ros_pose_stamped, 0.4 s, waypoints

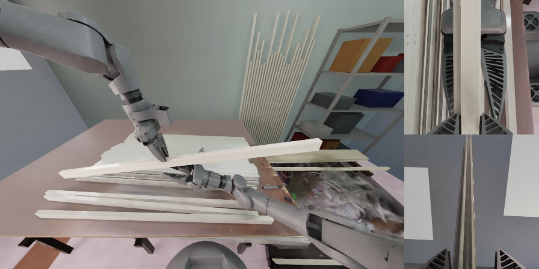R 390 179 252, 3 95 31, -100 4 -3, 43. L 395 181 321, 0 -20 -98, -100 5 -1, 18. Base. Camera 52 26 652, 84 0 -54, 0 -100 0
right_pose: {position: {x: 0.3900, y: 0.1794, z: 0.2521}, orientation: {x: -0.414, y: 0.416, z: 0.555, w: 0.589}}
right_gripper: {position: 0.0430}
left_pose: {position: {x: 0.3952, y: 0.1812, z: 0.3211}, orientation: {x: 0.684, y: -0.722, z: 0.073, w: 0.070}}
left_gripper: {position: 0.0175}
base: {forward: 0.0000, left: 0.0000, turn_left: 0.000}

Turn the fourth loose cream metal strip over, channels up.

right_pose: {position: {x: 0.3902, y: 0.1790, z: 0.2574}, orientation: {x: -0.414, y: 0.416, z: 0.554, w: 0.590}}
right_gripper: {position: 0.0440}
left_pose: {position: {x: 0.3950, y: 0.1818, z: 0.3208}, orientation: {x: 0.684, y: -0.722, z: 0.073, w: 0.070}}
left_gripper: {position: 0.0000}
